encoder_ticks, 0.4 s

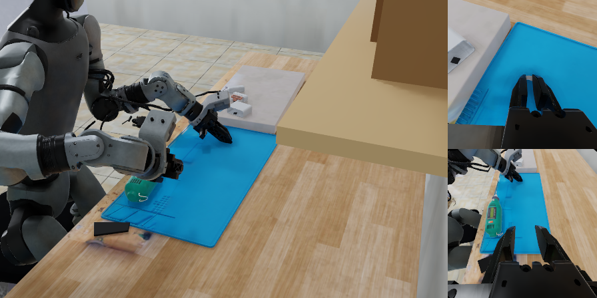R joints -28 -63 6 -7 32 21 72, 266 -145 138, 18 79 -59, 97 -24 -2, 32. L joints -25 2 15 -17 3 67 -1, 335 192 12, 73 9 -67, 13 -99 1, 10. Camera 460 -918 648, -10 85 -51, 99 12 0
1730,1326,2116,1974,2411,2284,2867,32,1759,2069,2216,1856,2080,2813,2039,10

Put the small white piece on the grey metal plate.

1730,1326,2116,1974,2411,2284,2867,32,1822,2272,2299,1709,1996,2963,1841,0
